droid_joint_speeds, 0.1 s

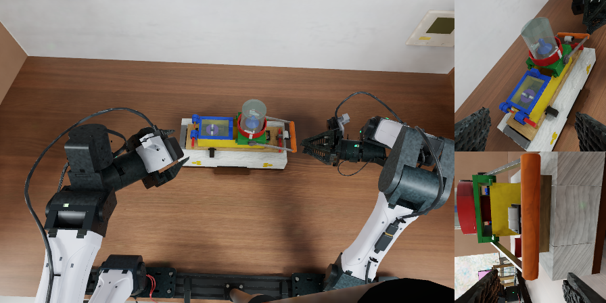R joints -18 125 77 -66 -74 -28, 366 -201 103, 20 95 -26, 0 -27 -96, 44. L joints 0 47 48 -33 42 49, 252 138 286, 64 -66 -39, -77 -50 -40, 60. Camera -32 33 836, 45 0 -89, 3 -100 2

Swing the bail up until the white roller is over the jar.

[0.12, -0.08, -0.15, 0.45, -0.04, 0.40, 0.51, 0.00, 0.00, 0.00, 0.00, 0.00, 0.00, 0.33]
